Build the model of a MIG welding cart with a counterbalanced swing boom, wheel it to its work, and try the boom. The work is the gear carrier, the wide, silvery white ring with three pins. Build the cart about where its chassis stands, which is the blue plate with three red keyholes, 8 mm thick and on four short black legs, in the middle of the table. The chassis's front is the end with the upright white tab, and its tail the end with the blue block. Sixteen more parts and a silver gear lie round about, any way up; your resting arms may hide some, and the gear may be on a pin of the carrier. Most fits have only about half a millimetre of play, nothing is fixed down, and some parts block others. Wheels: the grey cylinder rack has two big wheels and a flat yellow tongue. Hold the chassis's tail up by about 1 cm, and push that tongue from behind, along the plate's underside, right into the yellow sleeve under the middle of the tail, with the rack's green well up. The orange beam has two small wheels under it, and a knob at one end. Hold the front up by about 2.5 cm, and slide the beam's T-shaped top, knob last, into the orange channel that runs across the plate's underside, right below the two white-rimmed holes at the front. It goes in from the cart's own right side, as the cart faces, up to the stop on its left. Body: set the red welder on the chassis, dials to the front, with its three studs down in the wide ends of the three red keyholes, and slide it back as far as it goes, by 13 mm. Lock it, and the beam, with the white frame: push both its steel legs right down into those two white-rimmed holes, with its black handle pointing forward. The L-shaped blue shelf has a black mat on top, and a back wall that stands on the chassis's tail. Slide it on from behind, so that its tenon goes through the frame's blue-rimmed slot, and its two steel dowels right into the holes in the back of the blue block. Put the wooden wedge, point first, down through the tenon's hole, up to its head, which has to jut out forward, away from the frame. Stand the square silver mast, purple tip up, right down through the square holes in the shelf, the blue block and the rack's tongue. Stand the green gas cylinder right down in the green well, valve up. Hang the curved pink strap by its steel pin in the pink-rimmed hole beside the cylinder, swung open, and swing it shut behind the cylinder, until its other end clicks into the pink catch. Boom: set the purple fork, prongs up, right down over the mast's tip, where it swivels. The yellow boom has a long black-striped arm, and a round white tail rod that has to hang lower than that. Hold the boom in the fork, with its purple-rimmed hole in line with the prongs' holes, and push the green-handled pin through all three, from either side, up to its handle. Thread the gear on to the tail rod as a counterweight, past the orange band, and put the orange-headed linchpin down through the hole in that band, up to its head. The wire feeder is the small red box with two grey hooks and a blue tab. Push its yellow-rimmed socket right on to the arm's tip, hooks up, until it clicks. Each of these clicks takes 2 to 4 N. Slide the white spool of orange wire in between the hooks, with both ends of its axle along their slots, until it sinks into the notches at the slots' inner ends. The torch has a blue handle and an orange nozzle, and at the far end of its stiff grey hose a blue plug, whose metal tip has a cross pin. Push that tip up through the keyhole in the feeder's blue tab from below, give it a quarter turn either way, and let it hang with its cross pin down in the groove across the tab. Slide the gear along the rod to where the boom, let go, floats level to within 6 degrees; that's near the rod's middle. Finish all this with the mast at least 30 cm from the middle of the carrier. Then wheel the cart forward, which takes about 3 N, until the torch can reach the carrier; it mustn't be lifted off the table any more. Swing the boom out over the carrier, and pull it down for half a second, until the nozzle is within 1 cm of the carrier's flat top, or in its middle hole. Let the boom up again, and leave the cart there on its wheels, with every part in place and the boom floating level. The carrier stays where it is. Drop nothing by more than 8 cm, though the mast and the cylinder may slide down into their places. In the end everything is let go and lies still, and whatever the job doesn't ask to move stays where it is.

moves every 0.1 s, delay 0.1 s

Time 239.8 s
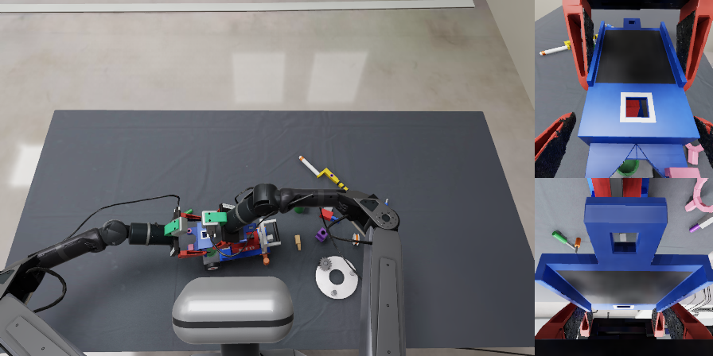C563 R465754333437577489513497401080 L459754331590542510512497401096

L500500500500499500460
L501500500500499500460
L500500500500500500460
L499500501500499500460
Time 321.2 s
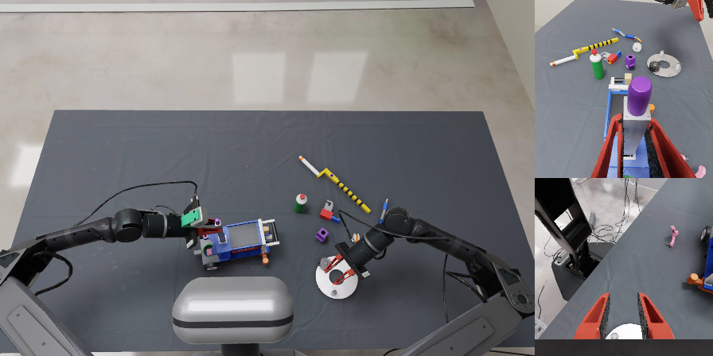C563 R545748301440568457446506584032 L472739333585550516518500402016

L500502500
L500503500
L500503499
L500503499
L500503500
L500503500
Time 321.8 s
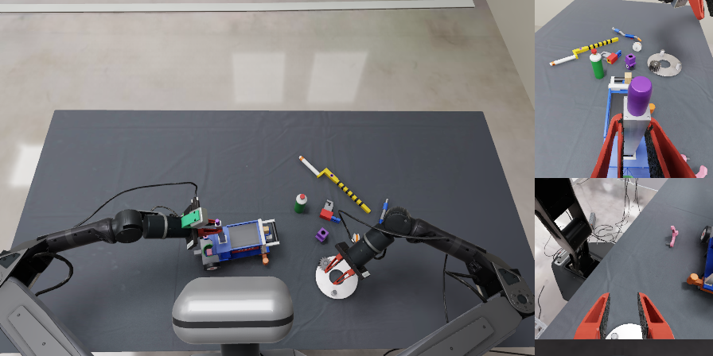C563 R545748301440568457446506584032 L472740333585550516518501402016

L500503500
L500503500
L500503500
L500504500
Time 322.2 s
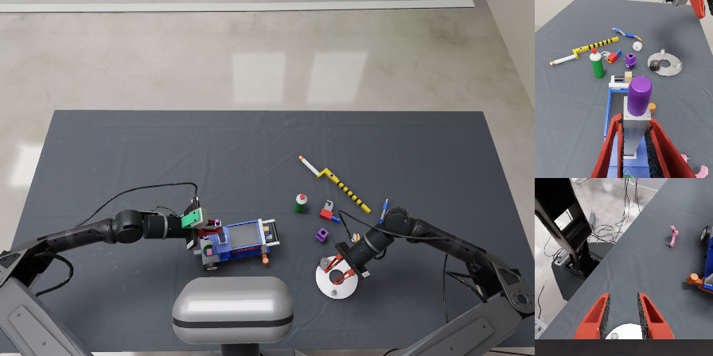C563 R545748301440568457446506584032 L472740333585550516518501402016

L500504500
L500504500
L499503500
L499503500
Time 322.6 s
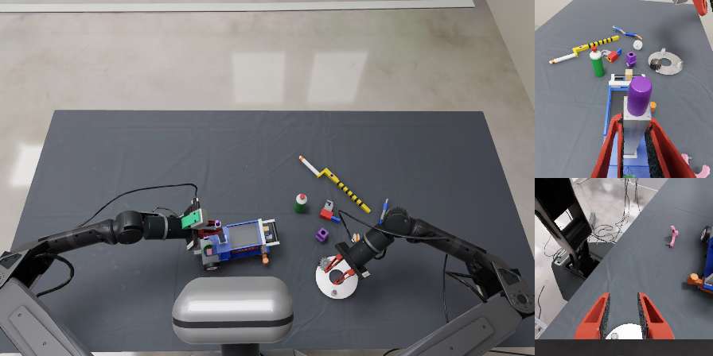C563 R545748301440568457446506584032 L472742333585550517519501402016

L500503499
L500503500
L500503500
L500503500
L500503500
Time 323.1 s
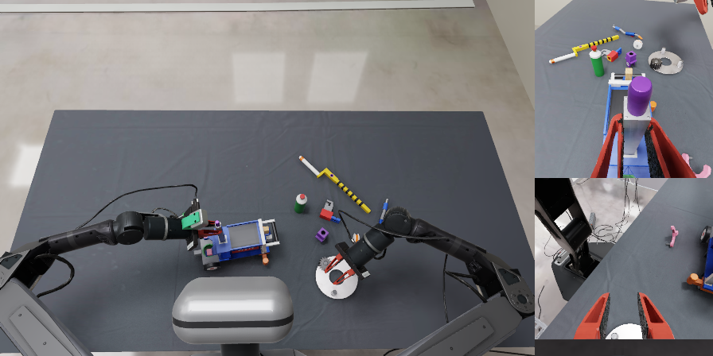C563 R545748301440568457446506584032 L472743333585550517519501402016

L500504500
L500504500
L500503500
L500503500
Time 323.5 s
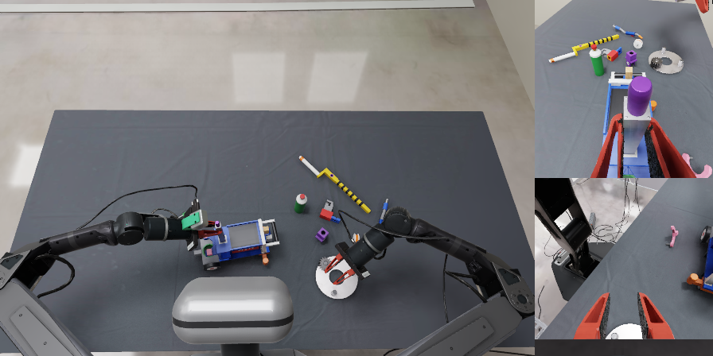C563 R545748301440568457446506584032 L472743333585550517519501402016

L500504500
L500504500
L500504500
L501504499
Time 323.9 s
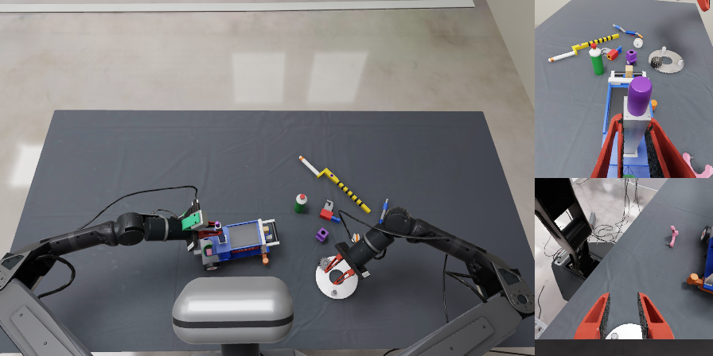C563 R545748301440568457446506584032 L471744333585549517519501402016

L500504500
L501503500
L501503500
L501503499
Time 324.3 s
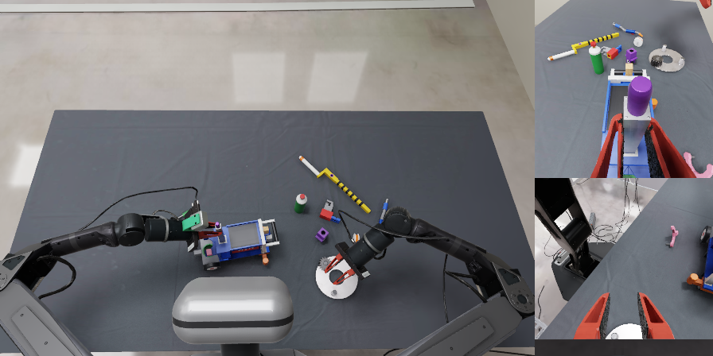C563 R545748301440568457446506584032 L471746333585550517519501402016

L501504499
L501504499
L501503500
L500503500
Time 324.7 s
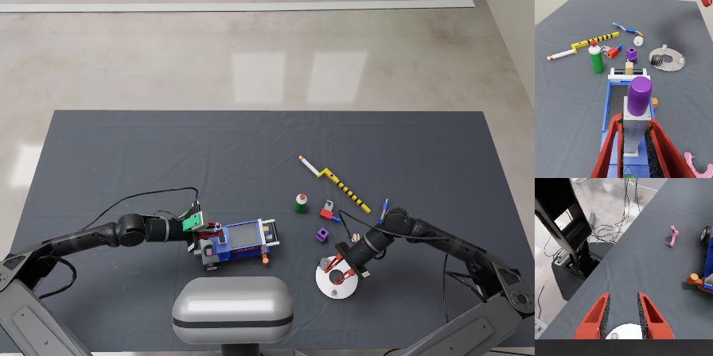C563 R545748301440568457446506584032 L471746333585550517519501402016

L501503500
L501504500
L501504499
L501503499
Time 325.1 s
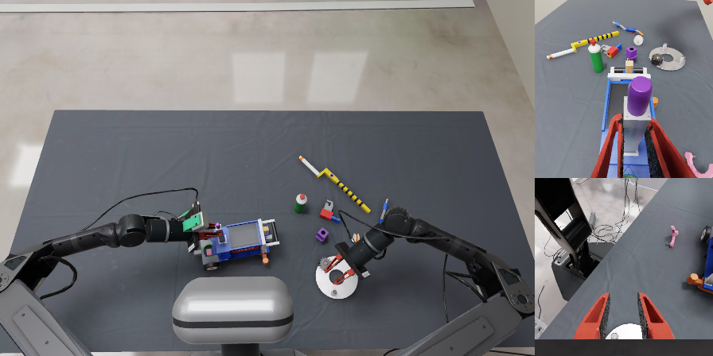C563 R545748301440568457446506584032 L471747333585550517519501402016

L501503499
L501503499
L501503500
L501504500
L501504500
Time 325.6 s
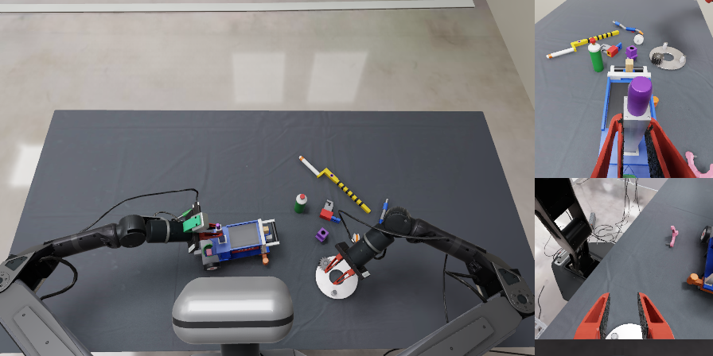C563 R545748301440568457446506584032 L471748333585550517519501402016

L501503499
L501503499
L501503499
L501503499
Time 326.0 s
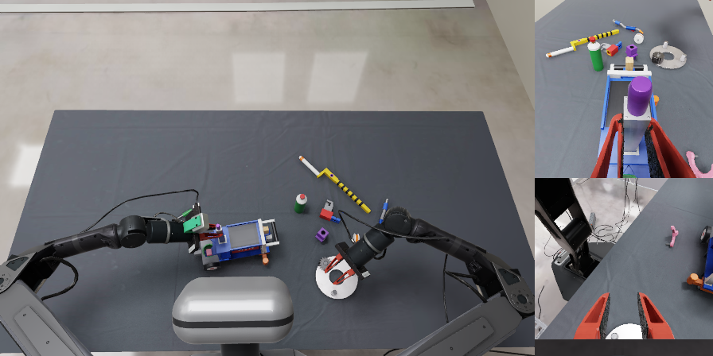C563 R545748301440568457446506584032 L471749333585550517519501402016

L500504500
L500504500
L501504500
L501503500
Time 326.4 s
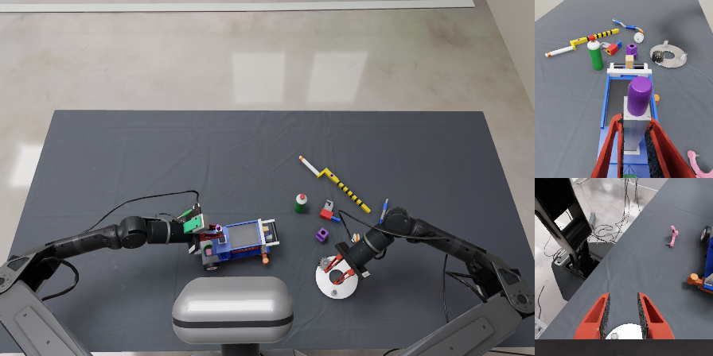C563 R545748301440568457446506584032 L471750333585550517519501402016

L501503499
L501503499
L501503499
L501503500
L501504500
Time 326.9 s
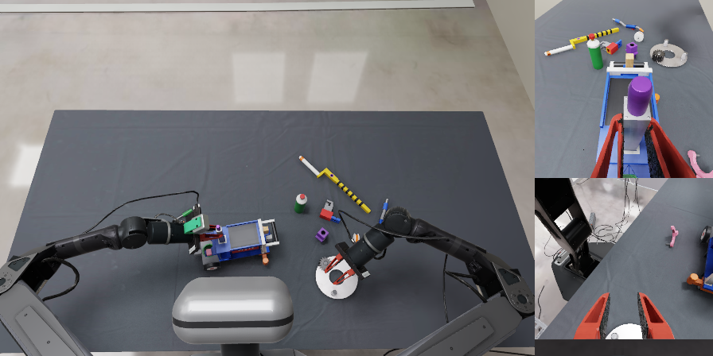C563 R545748301440568457446506584032 L471751333585550517519501402016

L501504500
L501503499
L501503499
L501503499
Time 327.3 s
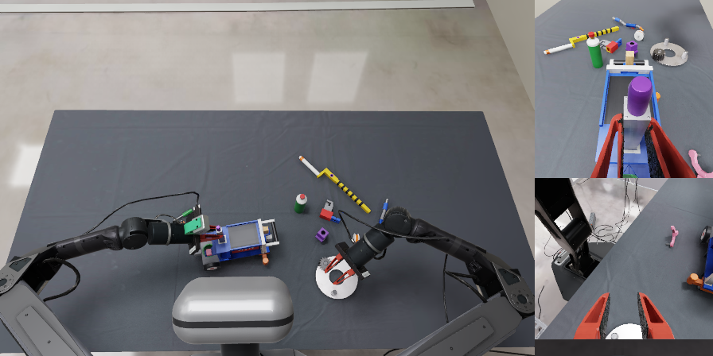C563 R545748301440568457446506584032 L471753333585550517519500402016

L501503500
L501503500
L501503499
L501504499
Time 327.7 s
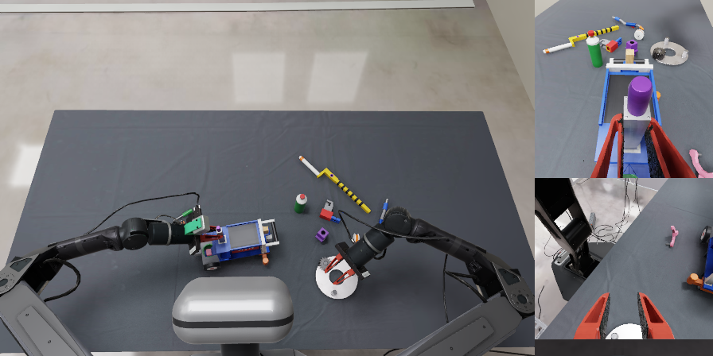C563 R545748301440568457446506584032 L471754333585550517519500402016

L501504499
L501503500
L501503500
L501503499
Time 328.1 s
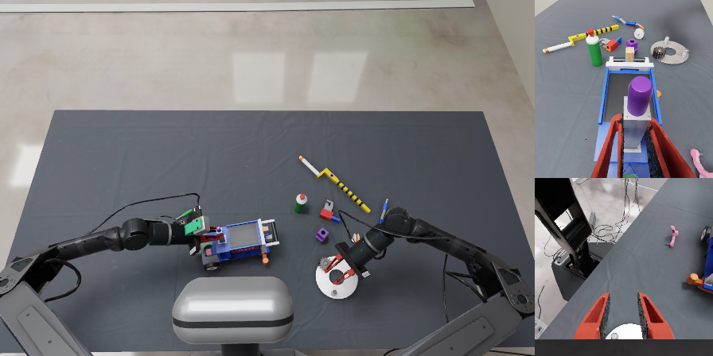C563 R545748301440568457446506584032 L471755333585550517519501402016

L501503499
L501503499
L501503499
L501504500
L501504500
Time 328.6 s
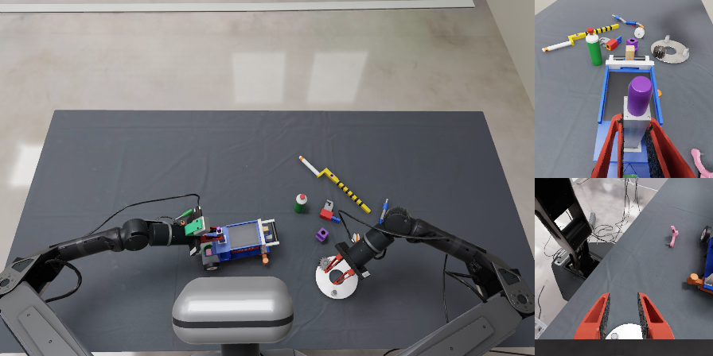C563 R545748301440568457446506584032 L471756333585550517519501402016

L501503500
L501503499
L501504499
L501504499
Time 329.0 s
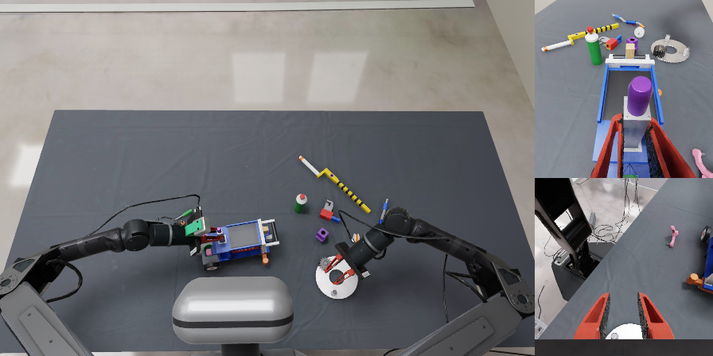C563 R545748301440568457446506584032 L471756333585550517519501402016

L501504500
L501503500
L500504500
L500504499
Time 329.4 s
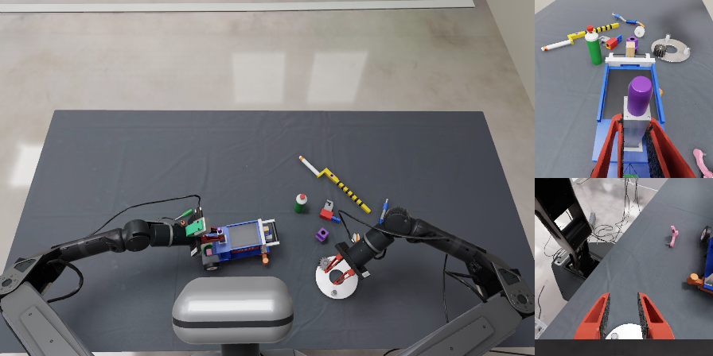C563 R545748301440568457446506584032 L472757333585549517519501402016

L500504500
L500504500
L500504499
L500504499
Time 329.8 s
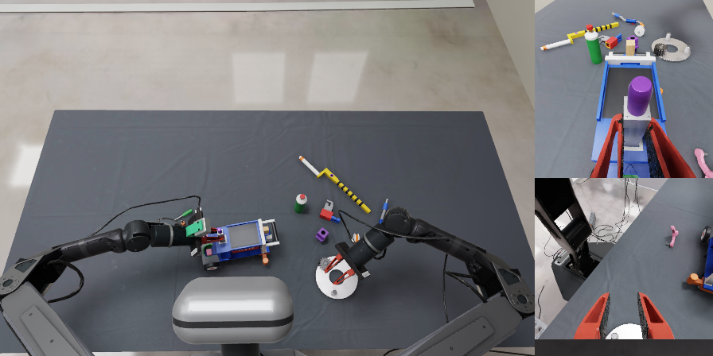C563 R545748301440568457446506584032 L472758333585549517519501402016

L500504499
L500504500
L500505500
L500505500
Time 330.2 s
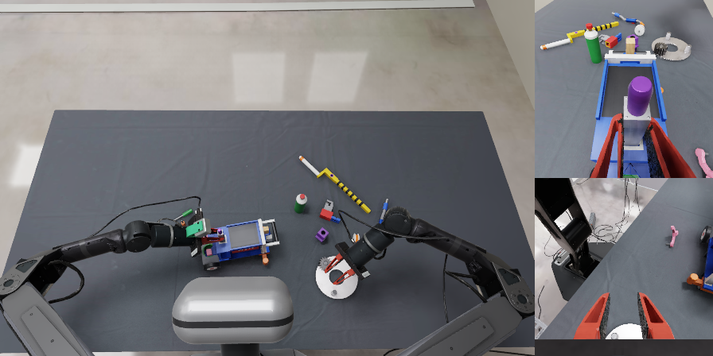C563 R545748301440568457446506584032 L472759333585549517519501402016

L500504499
L500504499
L500504499
L500504499
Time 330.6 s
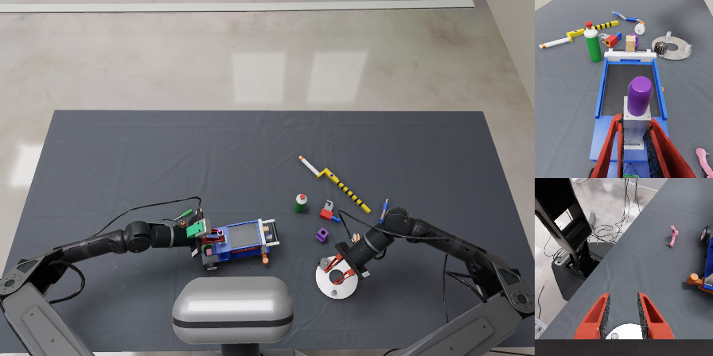C563 R545748301440568457446506584032 L472760333585549517519501402016

L500504499
L500504499
L500505500
L500505500
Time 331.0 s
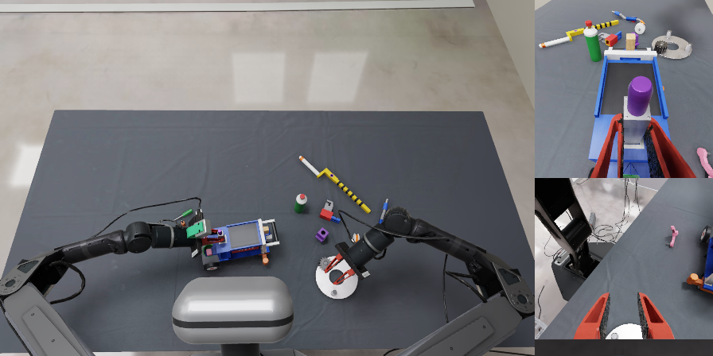C563 R545748301440568457446506584032 L472761333585549517519501402016

L500505500
L500504499
L500504499
L500504499
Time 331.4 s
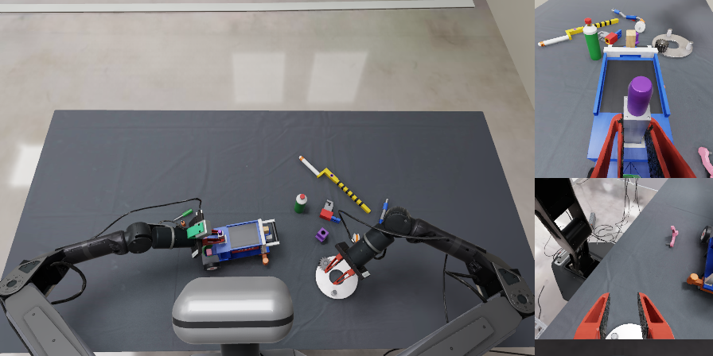C563 R545748301440568457446506584032 L472762333585549517519501402016

L500504500
L500504499
L500504499
L500504499
L500505499
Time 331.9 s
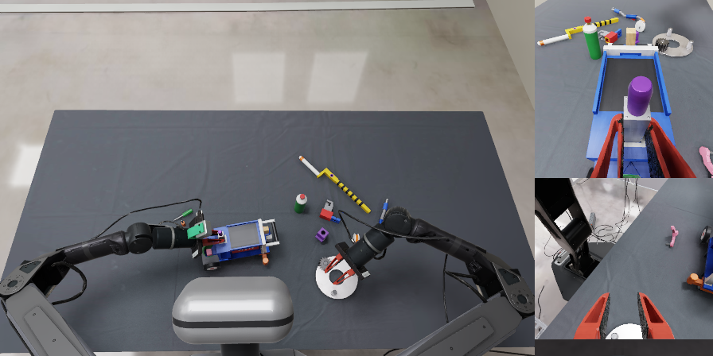C563 R545748301440568457446506584032 L472763333585549517519501402016

L500505499
L500505500
L500504500
L500504500
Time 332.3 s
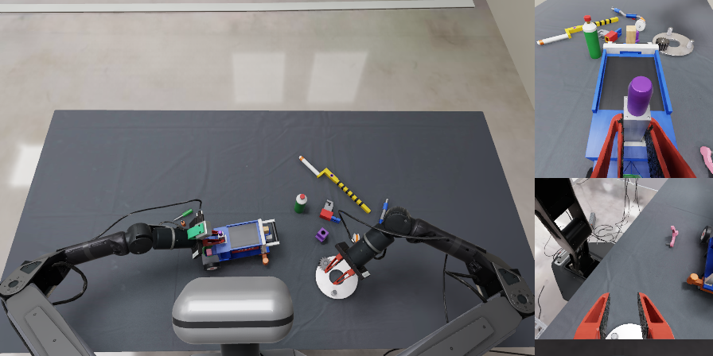C563 R545748301440568457446506584032 L472764333585549517519501402016

L500504499
L500504499
L500504499
L500504499
L500503499
L500503499
L500502500
L500502500500500500524
L500502500500500500524
L500501499499500500519
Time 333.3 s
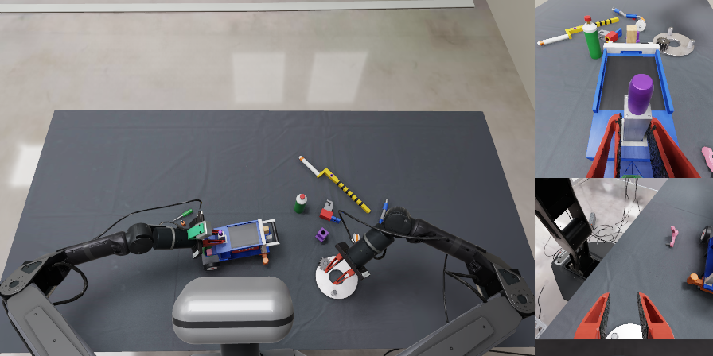C563 R545748301440568457446506584032 L472764333586549517519501402019

L500498499
hold
hold
hold
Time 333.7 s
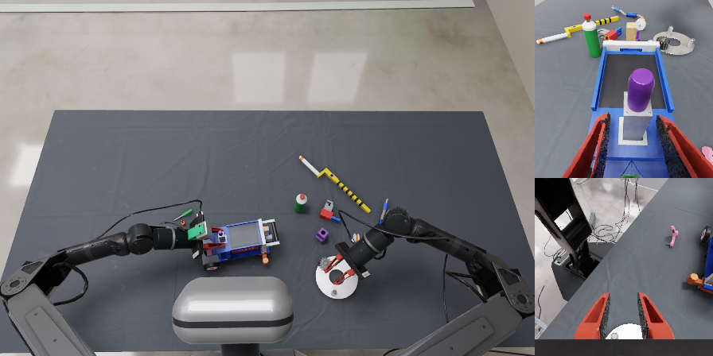C563 R545748301440568457446506584032 L472765333585549517519501402038

R500491500 L496495500
R500483500 L491491499
R500480500501500500523 L490489500
R501482500501500500523 L489491501
R501484499500500500513 L490492501
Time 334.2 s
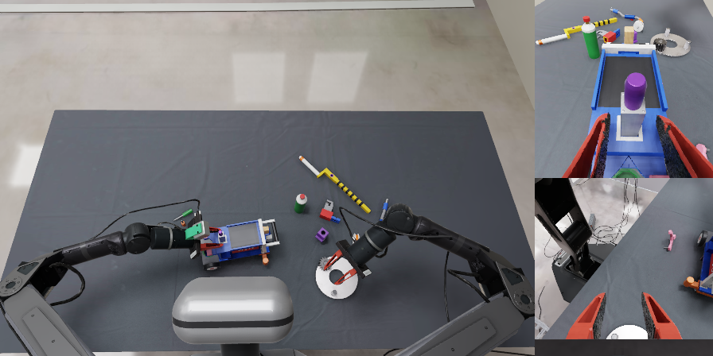C563 R545743301440568457446506584041 L470763332586549516518500402038

R501484500 L491492500
R500484500 L491492500
R500487500 L493494500
R500489499500500500509 L494495500
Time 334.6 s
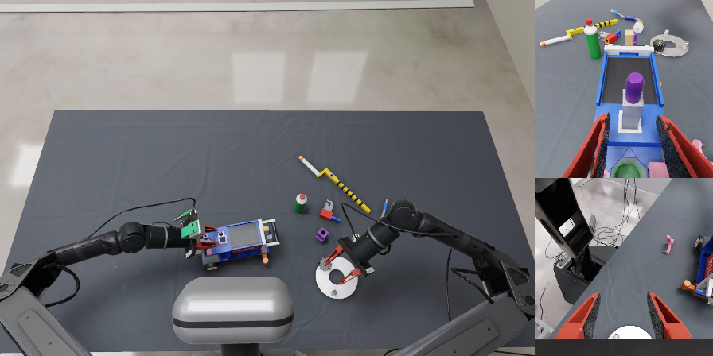C563 R545737301440568457447506584054 L467760332586549516518500402038

R501488499500500500509 L495496500
R501488499500500500505 L495496500
R501489500 L495496500
R500490499 L496496500
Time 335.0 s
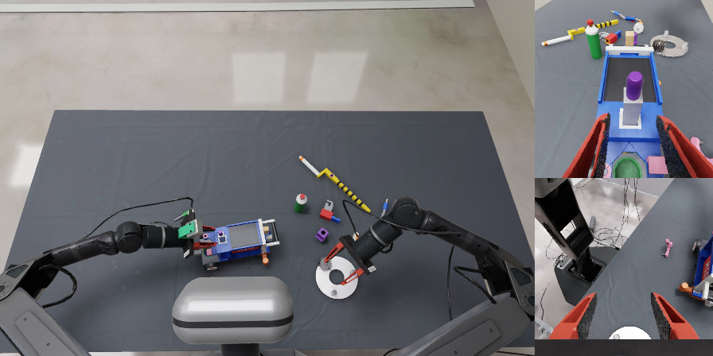C563 R545732301440567457447506584062 L466759332586549516518500402038

R500491499 L496497500
R500492499 L497497500
R501493499 L496497500
R500493499 L497497500
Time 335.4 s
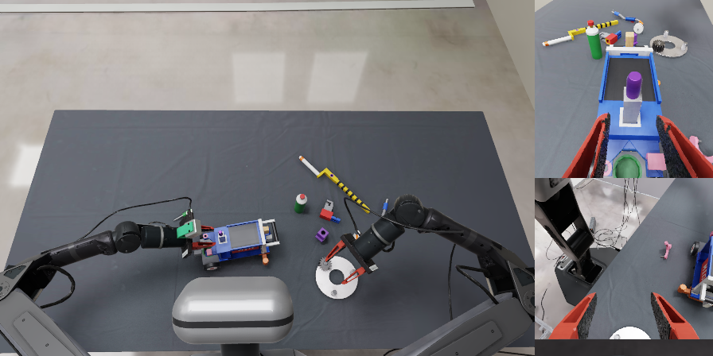C563 R545729301440567457447506584062 L465758332586549516518500402038

R500494500 L497498500
R500494500 L498498500
R500495500 L498499500
R501495500 L498499500
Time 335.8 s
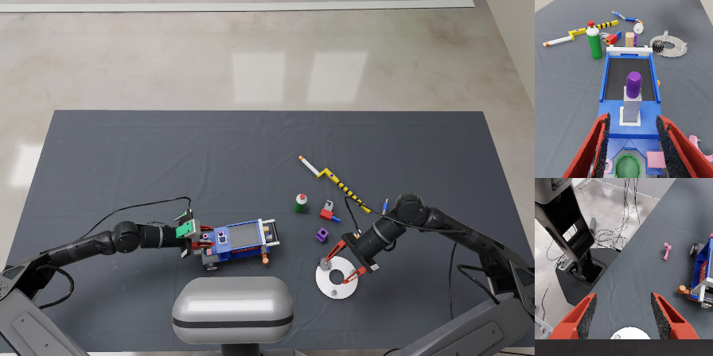C563 R545727301440567457447506584062 L465758332586549516518500402038

R501496500 L498499500
R500496500
R500496500
R500496500
